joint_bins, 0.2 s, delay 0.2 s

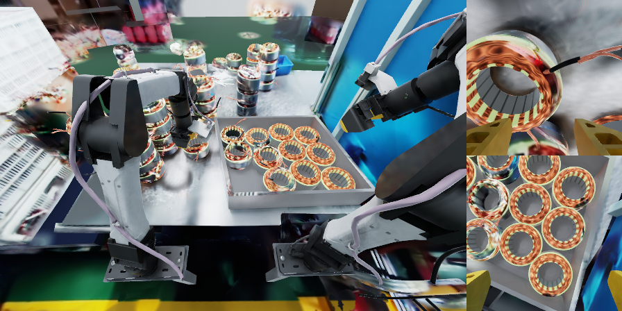R joints -36 87 99 -88 -24 -58, 276 -345 284, 42 21 -88, 42 -91 -1, 94. L joints -11 119 99 -70 -1 96, 392 159 95, 1 2 -100, -96 29 0, 47. Camera -75 1 567, 64 -2 -77, -2 -100 1

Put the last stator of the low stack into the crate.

128 128 128 128 128 128 255 128 127 128 128 128 128 132
